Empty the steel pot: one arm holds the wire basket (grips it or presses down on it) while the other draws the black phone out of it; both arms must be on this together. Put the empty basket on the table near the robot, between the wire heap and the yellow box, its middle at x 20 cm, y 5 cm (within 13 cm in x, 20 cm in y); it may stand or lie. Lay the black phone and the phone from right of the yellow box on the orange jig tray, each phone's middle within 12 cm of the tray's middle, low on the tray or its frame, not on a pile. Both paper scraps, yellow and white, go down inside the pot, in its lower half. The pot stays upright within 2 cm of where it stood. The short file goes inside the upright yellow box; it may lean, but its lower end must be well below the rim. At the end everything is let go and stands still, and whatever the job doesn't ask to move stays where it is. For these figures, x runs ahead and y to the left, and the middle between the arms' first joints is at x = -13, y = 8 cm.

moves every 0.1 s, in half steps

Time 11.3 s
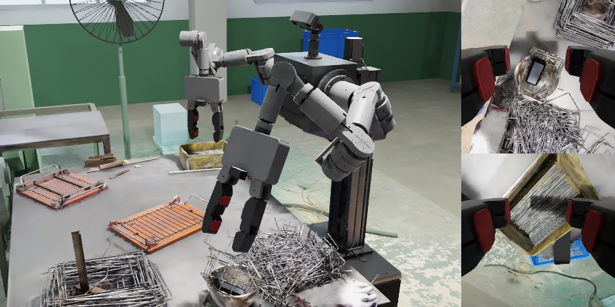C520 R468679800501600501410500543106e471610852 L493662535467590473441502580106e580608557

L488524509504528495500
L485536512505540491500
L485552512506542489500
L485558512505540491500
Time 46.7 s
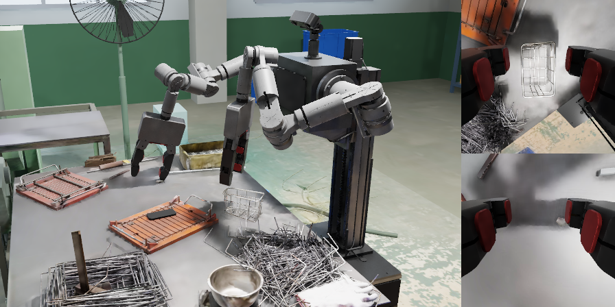C520 R409703745469593519594527523106e473617784 L498676678488599505541500591106e530610624

R522496476497528508500
R513496481498518506500
R506498489499510504500
R501498496
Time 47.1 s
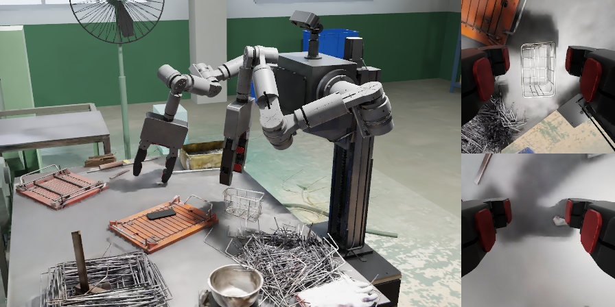C520 R412703742468592521595530511106e476616779 L498676678488599505541500591106e530610624

hold
hold
hold
R500496500
R499490502501498498500
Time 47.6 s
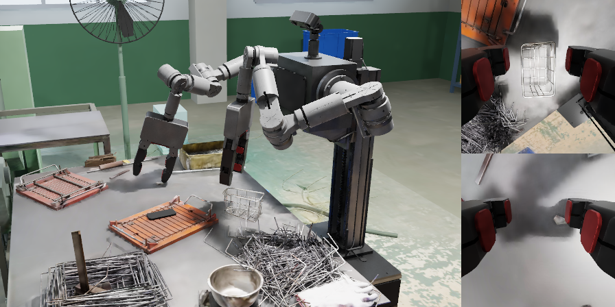C520 R411702742468592521595530511106e476616779 L498676678488599505541500591106e530610624

R495484496501484498500
R493478489500474500500
R489482479502456501500
R484486469503440499500
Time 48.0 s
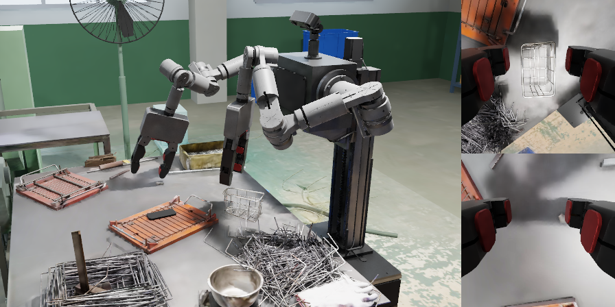C520 R409697738464592513589530535106e473617785 L498676678488599505541500591106e530610624

R485492465503430499500
R488494464502428501500
R494502470504428501500
R497504473502428501500
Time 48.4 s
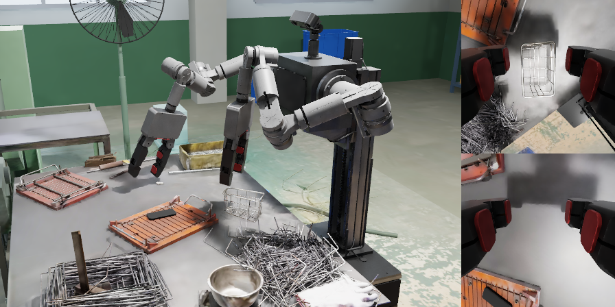C520 R407696731461592495558529576106e469620797 L498676678488599505541500591106e530610624

R501512481502440501500
R501516485502452501500
R502522488500470500500
R500524496500486500500
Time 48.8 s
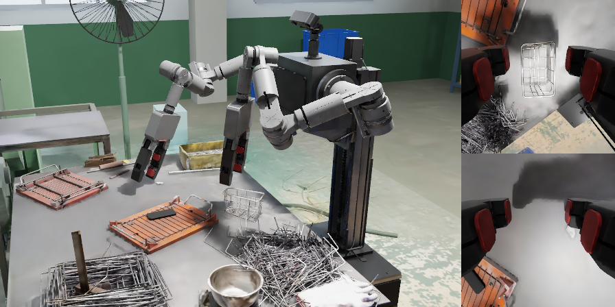C520 R407700728464592484533528590106e468623807 L498676678488599505541500591106e530610624

R500518500
R503512499500500500500
R510506497
R515502495497500501500
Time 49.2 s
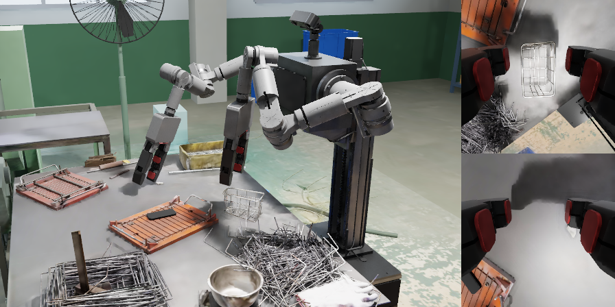C520 R408702728464592483531529591106e468624808 L498676678488599505541500591106e530610624

R523498489
R532500488496500500500
R535500487494498500500
R536500490
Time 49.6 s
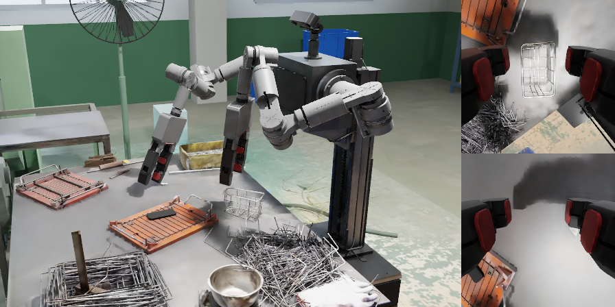C520 R415701725463591480530532590106e469627810 L498676678488599505541500591106e530610624

R536498488496498500500
R539498487495498502500
R538500489496498500500
R538500489496496500500
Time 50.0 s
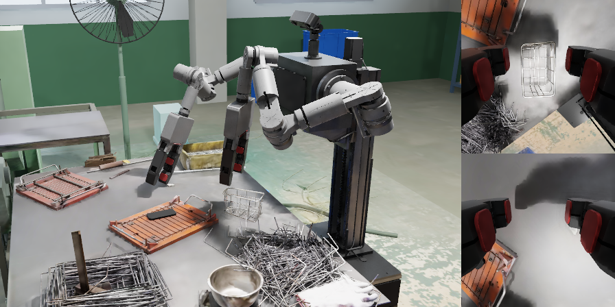C520 R423701722463590476528535589106e469629811 L498676678488599505541500591106e530610624

R538498490496496500500
R538500490496496500500
R538500490496494500500
R539500493496494500500
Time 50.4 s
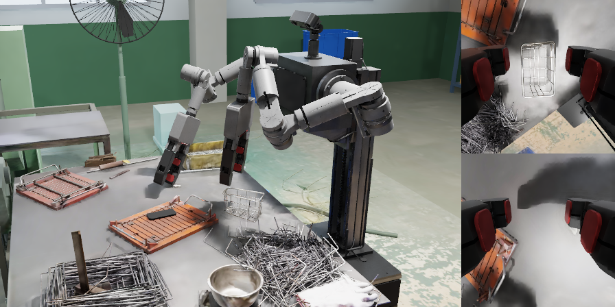C520 R430700720463589472525538589106e470632813 L498676678488599505541500591106e530610624

R539498493496496500500
R539498493496498500500
R539500493496496500500
R539500493496496500500
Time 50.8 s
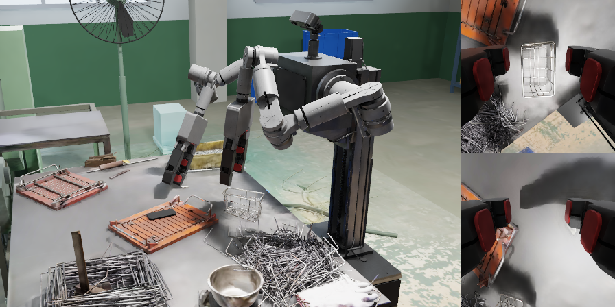C520 R439700718464587467522542588106e471634815 L498676678488599505541500591106e530610624

R534500495496496500500
R532500495
R520500497497498501500
R511500498e496494511
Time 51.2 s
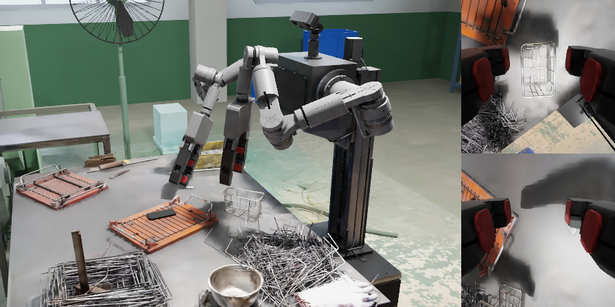C520 R445700717464587465519544588106e472635816 L498676678488599505541500591106e530610624

R504500500e495492509
hold
hold
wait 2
R495500502 L484498498504498506500
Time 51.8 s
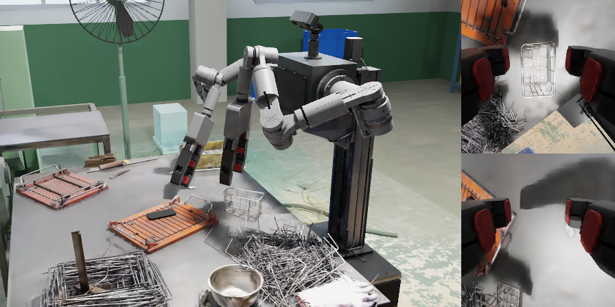C520 R446701718465587465519543588106e471634817 L498676677487599506541500591106e531611622

R490496503 L467494496509496512500
R471486510 L426488492516490525500
R453476517 L393482489526486535500
R426472528498496506500 L366476483535482545500
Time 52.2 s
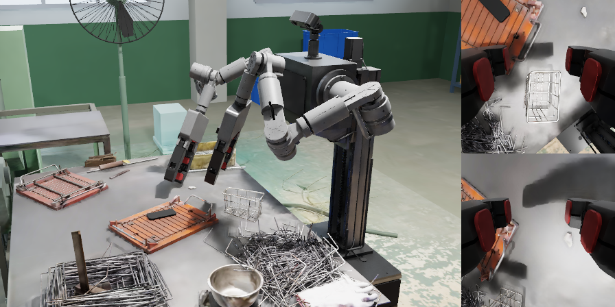C520 R438697720464586464519544588106e471632822 L480673676466592519535494594106e535619611

R407470534496492511500e492472574 L349474481539480551500
R391482541493488519500e509484603 L347474480539480551500e578626439
R382492548490484526500 L346474480539478551500e595640462
R376502553488480532500 L347474482539478551500
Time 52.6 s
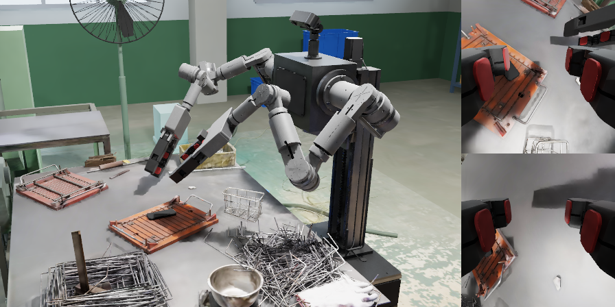C520 R414693728455577455502551586106e473629842 L447666673432565535526477594106e552644600

R375508556489478536500 L351478482537480550500
R388504567491478535500 L392494503527484544500
R402504575497478531500 L431510526516486538500
R428496591505480527500 L486530561502490529500
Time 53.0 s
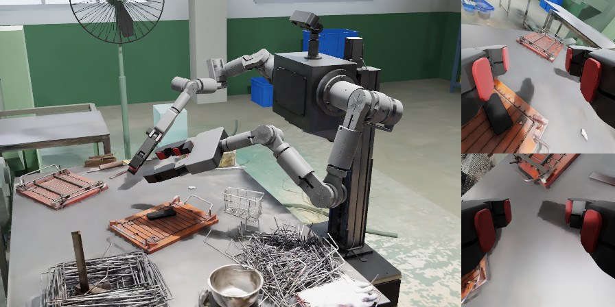C520 R392694743446563444475551582106e485627865 L428666675413535534523470592106e573667609

R451492605510482525500 L527546582491492520500
R467490618516482521500 L553558600486492516500e603560638
R475488625520484520500 L561558601482492515500e615544640
R480486625520484520500 L568560606482494515500
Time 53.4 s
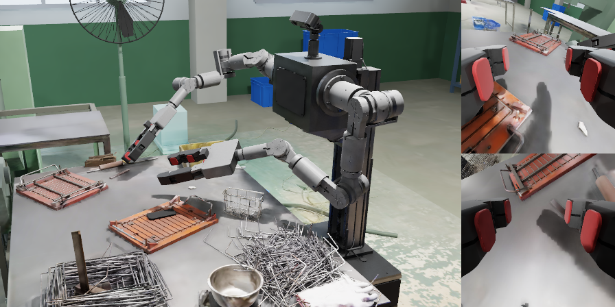C520 R385691767444561444456535583106e494617878 L438678696407527526521483596106e593678636

R479488627520484520500 L565556603482494515500
R477496615517486519500 L566560605480494514500
R476500600515486516500 L565556603480494514500
R477514575511492510500 L558558596484496515500
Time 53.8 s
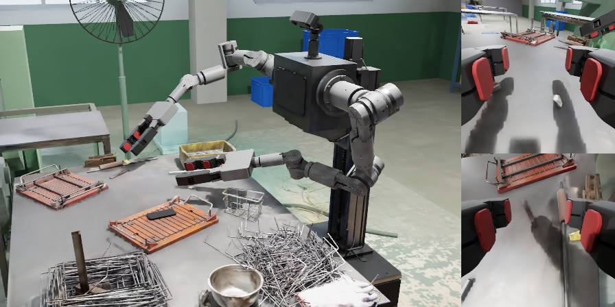C520 R380691790441560446444517581106e501610885 L452692718404521519518497598106e610676655

R478524547506496507500 L548558579486496516500
R485524522 L531552550490496516500
R492516505 L517552523495498513500
R496508500 L505528510498498512500
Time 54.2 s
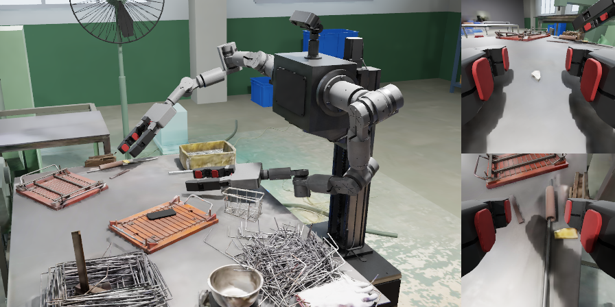C520 R377695795441560446442515580106e501611885 L458702728402513516517504599106e605676655

L500520500497500508500e491494512
L499508497e509496512
hold
hold
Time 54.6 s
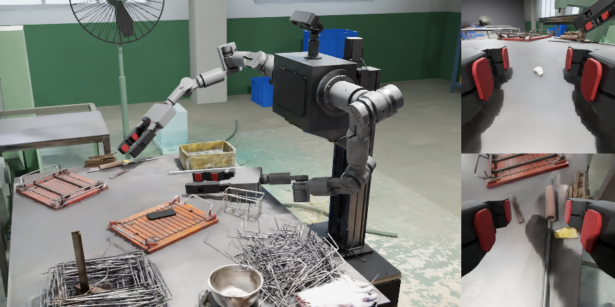C520 R377695794441560446442515580106e501612885 L458705727402511515516505599106e604675657

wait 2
L502502501
hold
L504502501
L504502501503498499500e512496513
